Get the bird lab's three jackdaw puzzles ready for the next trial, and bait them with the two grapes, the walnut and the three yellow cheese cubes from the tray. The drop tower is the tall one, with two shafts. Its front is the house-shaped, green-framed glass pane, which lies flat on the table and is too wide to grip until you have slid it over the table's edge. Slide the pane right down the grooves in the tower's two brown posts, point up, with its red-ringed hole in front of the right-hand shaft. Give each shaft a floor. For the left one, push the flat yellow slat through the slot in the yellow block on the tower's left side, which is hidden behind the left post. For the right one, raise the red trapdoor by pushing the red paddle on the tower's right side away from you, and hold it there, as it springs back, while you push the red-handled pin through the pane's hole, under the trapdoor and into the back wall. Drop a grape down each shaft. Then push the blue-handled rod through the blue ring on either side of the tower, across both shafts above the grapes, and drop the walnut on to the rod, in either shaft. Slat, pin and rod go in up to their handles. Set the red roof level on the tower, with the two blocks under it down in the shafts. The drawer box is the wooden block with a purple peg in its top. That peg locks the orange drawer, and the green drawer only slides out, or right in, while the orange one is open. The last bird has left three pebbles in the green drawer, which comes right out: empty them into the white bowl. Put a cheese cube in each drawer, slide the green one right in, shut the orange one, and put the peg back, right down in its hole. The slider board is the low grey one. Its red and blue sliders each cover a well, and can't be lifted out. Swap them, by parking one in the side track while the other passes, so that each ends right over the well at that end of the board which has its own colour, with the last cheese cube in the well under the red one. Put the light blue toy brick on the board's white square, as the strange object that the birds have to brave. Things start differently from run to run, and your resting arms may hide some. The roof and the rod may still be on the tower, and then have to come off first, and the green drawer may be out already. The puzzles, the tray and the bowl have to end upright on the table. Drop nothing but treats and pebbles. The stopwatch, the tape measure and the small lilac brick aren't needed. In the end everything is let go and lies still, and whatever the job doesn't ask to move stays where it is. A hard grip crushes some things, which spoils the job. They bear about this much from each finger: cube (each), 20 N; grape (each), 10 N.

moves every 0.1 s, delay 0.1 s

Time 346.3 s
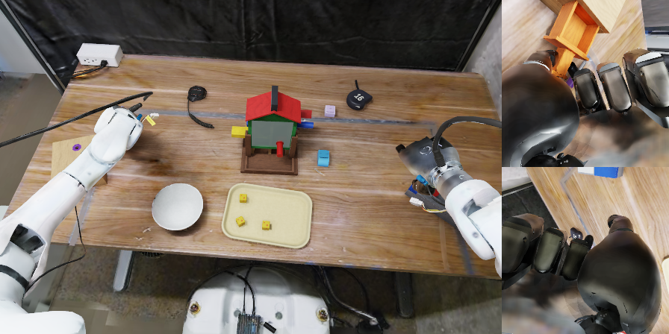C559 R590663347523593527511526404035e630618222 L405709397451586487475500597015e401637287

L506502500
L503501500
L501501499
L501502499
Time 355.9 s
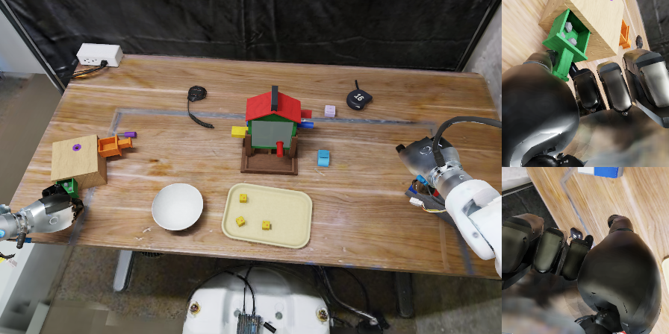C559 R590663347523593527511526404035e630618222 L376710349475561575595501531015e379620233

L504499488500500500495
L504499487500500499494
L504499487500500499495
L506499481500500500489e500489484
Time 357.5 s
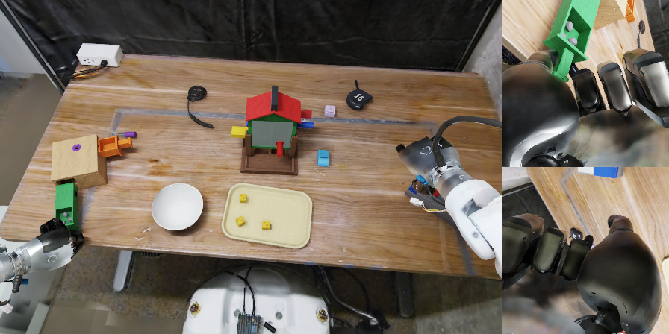C559 R590663347523593527511526404035e630618222 L381710327475562574595501531014e380613215

L502496498
L501497501e498494501
L501496503e498494503
L501497502
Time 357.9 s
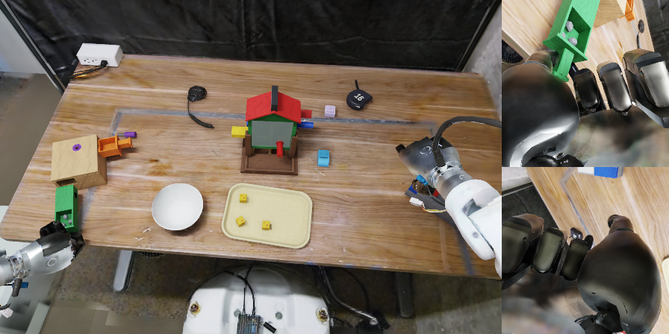C559 R590663347523593527511526404035e630618222 L382710325475562575595500531014e380612214

L500497502
L500496504
L500497503
L501498502
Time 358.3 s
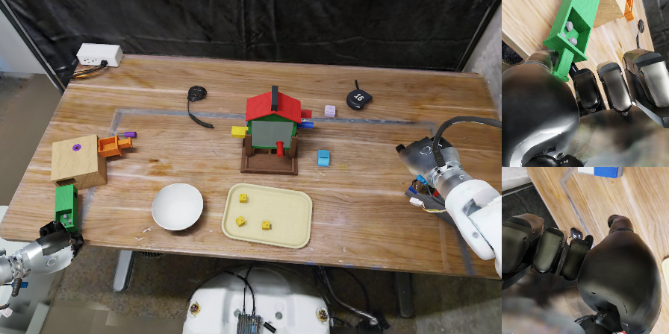C559 R590663347523593527511526404035e630618222 L382710326475562575595500531014e380611214

hold
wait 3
L502484500
L503469500499499500490
L518459504496496497490
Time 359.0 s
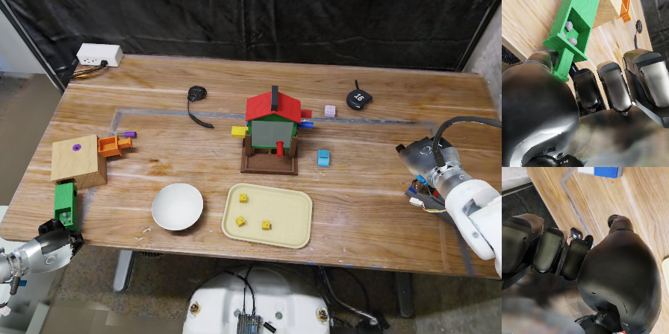C559 R590663347523593527511526404035e630618222 L383704326475562574595500532014e380608212

L533457506494493496490
L543456507493493495490
L543456507492493495490
L542457508493494496490
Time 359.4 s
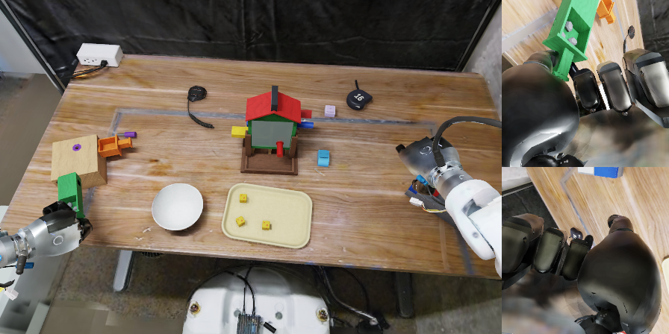C559 R590663347523593527511526404035e630618222 L395690327472571565591497542014e380602209

L542456508493494496490
L538463508494494497490e494490513
L534468510495495498490
L531478506494495497490
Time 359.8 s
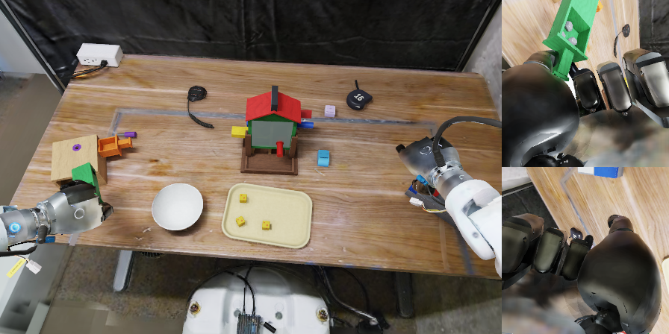C559 R590663347523593527511526404035e630618222 L414674330471581551584496554014e378598214

L531483506494495497490
L531488507494494497490
L533492507494494497490
L534498507494494497490
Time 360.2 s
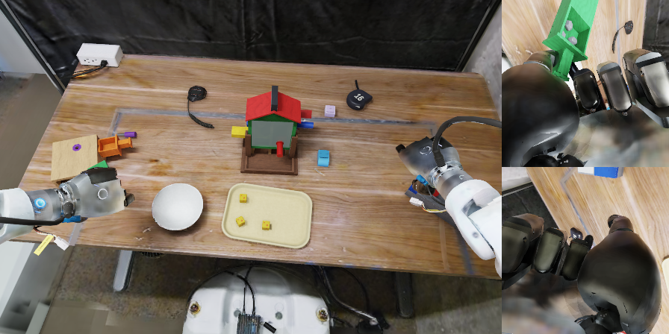C559 R590663347523593527511526404035e630618222 L425669331471586542579497561014e376596222

L535502506494494496490
L535507505494494496490
L534511504494494496490
L534514503493495495490
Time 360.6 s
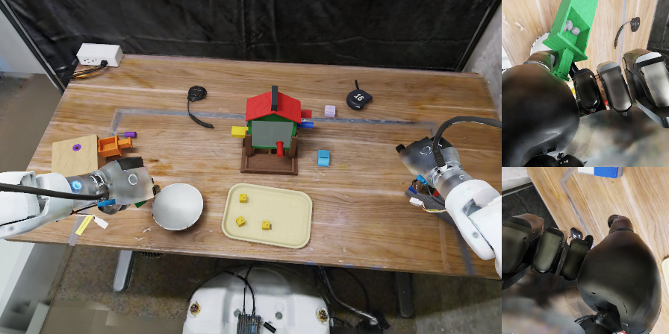C559 R590663347523593527511526404035e630618222 L439669334472591531572498569014e375595233

L534515503493495495490
L519511502496497498490
L516510501496497499490
L518510502495495498490
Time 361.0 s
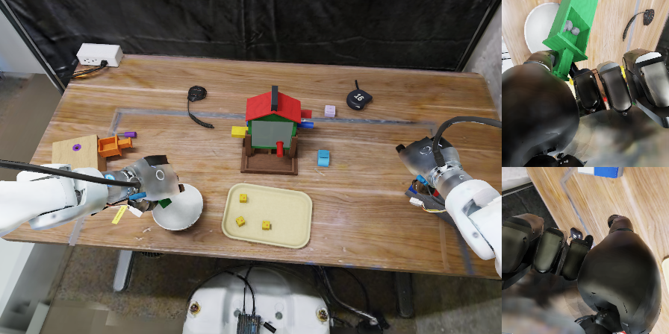C559 R590663347523593527511526404035e630618222 L451673335476594523568500573014e376595243

L520510502495496497490
L510507501497498499490
L507505502498499500490
L509504503498498499490
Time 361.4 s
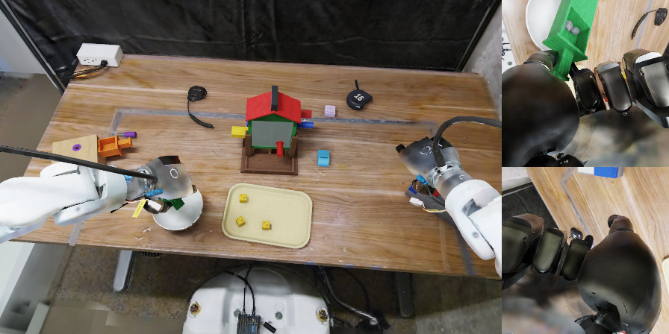C559 R590663347523593527511526404035e630618222 L457676335477596516564503577014e377596250

L512502505
L510501506500499499490
L509501505499499499490
L507501503499499499490
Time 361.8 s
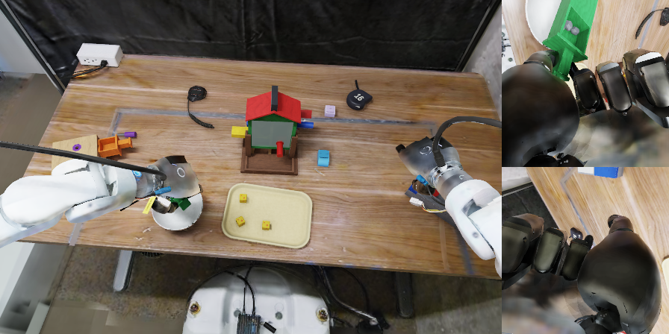C559 R590663347523593527511526404035e630618222 L460678335478597512562504578014e377601253

L507501503500499499490
L507502502499499499490
L505501500
L502499502
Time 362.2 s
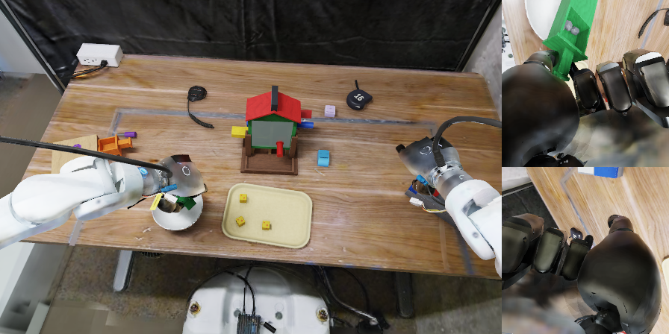C559 R590663347523593527511526404035e630618222 L463679336479597510561505579014e378604256

hold
hold
hold
L500496502497496494490
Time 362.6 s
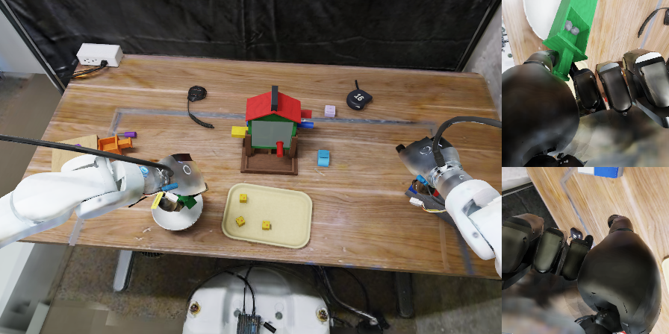C559 R590663347523593527511526404035e630618222 L463679336479597510561505579014e378604256

L499492505493491488490
L495489511492489486490
L494489512492489487490e503531494
L493489512492489486490e505539493
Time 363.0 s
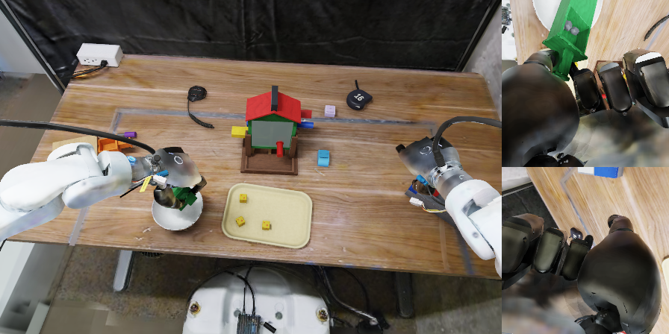C559 R590663347523593527511526404035e630618222 L463676337494600498552505585014e378609254

L497489512493490484490
L494491512494490485490
L492493510494489485490e508529490
L491495508494489485490e509530487
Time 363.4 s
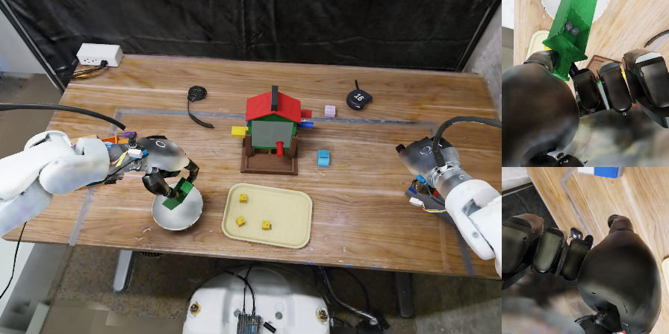C559 R590663347523593527511526404035e630618222 L462672341516598487541506591014e380621250

L492494507495490484490
L491495507496490485490
L491497506495490486490
L491498505496491486490
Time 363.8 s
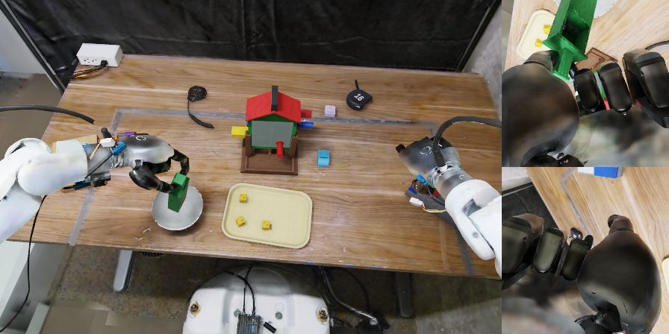C559 R590663347523593527511526404035e630618222 L459670343538591482529506595014e383630245

L490498505497491486490
L490499503497491486490
L490499503498491486490
L490500503498491486490
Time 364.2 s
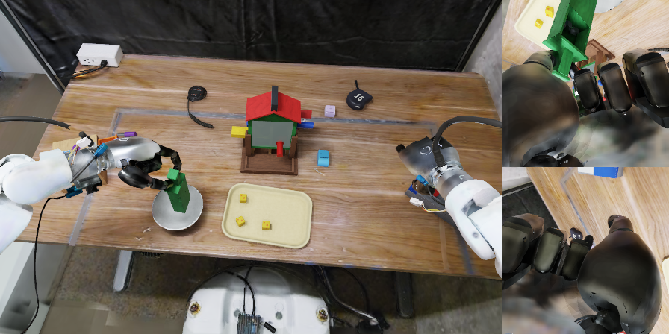C559 R590663347523593527511526404035e630618222 L456668345557580483519507598014e386636239

L490501502498490486490
L490502501499491486490
L490502499500491485490
L490503500500491485490
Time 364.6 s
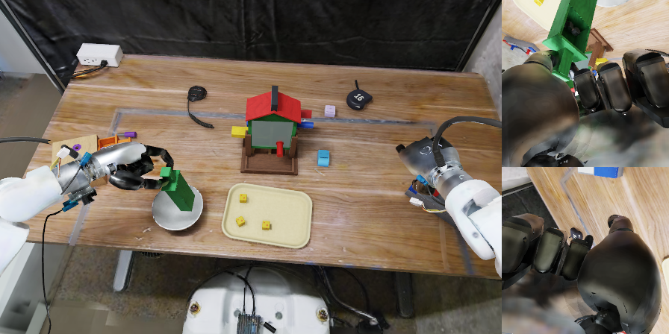C559 R590663347523593527511526404035e630618222 L453668346574567490508507599014e390642233

L490504499500491486490
L490505499501491486490
L491506498501491486490
L491507497501491485490
